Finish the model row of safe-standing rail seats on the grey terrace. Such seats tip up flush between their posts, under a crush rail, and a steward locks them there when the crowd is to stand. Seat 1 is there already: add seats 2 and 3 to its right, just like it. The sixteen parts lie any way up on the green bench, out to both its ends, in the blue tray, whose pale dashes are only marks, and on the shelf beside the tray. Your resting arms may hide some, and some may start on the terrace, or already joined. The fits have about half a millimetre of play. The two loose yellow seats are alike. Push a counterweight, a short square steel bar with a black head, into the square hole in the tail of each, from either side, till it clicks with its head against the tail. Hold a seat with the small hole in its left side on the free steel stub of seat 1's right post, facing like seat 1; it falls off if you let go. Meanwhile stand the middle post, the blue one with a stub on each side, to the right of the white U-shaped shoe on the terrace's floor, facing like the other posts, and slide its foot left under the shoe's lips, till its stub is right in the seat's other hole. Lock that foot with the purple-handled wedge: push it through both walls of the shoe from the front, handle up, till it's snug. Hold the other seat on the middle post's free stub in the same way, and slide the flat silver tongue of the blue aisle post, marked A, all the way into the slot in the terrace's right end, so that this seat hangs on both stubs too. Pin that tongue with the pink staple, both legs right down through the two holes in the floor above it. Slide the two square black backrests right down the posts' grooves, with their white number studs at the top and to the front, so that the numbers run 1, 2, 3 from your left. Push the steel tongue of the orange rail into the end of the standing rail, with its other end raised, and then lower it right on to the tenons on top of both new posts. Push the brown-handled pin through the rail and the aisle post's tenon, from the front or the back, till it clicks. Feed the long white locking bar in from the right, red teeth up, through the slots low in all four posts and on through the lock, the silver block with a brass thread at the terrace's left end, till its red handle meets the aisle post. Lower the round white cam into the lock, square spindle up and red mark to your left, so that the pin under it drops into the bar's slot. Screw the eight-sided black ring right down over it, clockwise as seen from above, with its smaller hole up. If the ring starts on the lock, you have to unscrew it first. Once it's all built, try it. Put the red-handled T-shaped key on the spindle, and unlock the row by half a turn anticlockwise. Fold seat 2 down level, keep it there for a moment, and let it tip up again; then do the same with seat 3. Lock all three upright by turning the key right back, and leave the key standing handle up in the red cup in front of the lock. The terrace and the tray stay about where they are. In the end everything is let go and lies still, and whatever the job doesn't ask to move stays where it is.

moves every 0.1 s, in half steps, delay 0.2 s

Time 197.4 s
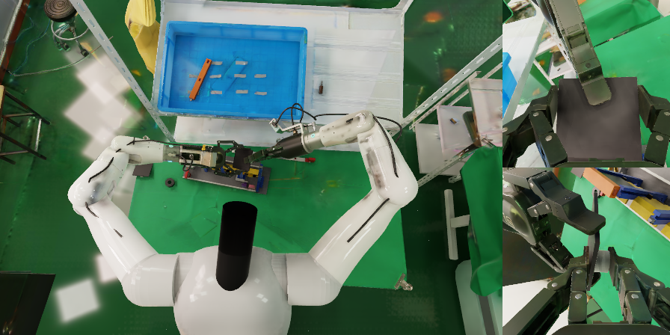C572 R501758337421562497559577525019e596685292 L505757337597525499489539409076e389710294

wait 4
L500500500500500500514
L500500500500500500513
L500500500500500500511
R492494499500500502483
